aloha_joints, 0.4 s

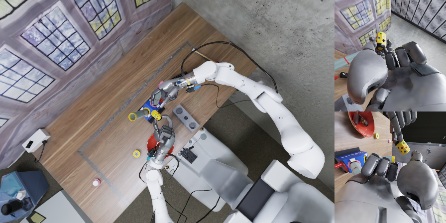R joints -29 -40 -17 -108 41 -47 37, 541 -19 318, -32 94 -7, -69 -19 70, 55, tips -55 -128 238, -51 -196 238, -17 -140 135, 2 -140 134, 18 -144 125. L joints 47 42 41 -93 145 48 36, 498 24 292, 86 -22 47, -44 -78 45, 28, tips -60 146 227, -59 185 228, -28 144 137, -6 147 132, 11 152 128. Camera 395 82 1123, 11 -13 -98, -74 -68 0
[0.814, 0.741, 0.722, -1.623, 2.534, 0.837, 0.635, 0.29, -0.060, 0.146, 0.227, -0.059, 0.185, 0.228, -0.028, 0.144, 0.137, -0.006, 0.147, 0.132, 0.011, 0.152, 0.128, -0.507, -0.707, -0.296, -1.884, 0.718, -0.826, 0.641, 0.58, -0.055, -0.128, 0.238, -0.051, -0.196, 0.238, -0.017, -0.140, 0.135, 0.002, -0.140, 0.134, 0.018, -0.144, 0.125]

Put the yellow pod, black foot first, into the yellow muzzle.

[0.813, 0.740, 0.722, -1.619, 2.533, 0.839, 0.640, 0.00, -0.060, 0.146, 0.227, -0.059, 0.185, 0.228, -0.028, 0.144, 0.137, -0.006, 0.147, 0.132, 0.011, 0.152, 0.128, -0.517, -0.687, -0.297, -1.914, 0.728, -0.849, 0.605, 0.62, -0.055, -0.128, 0.238, -0.051, -0.196, 0.238, -0.017, -0.140, 0.135, 0.002, -0.140, 0.134, 0.018, -0.144, 0.125]
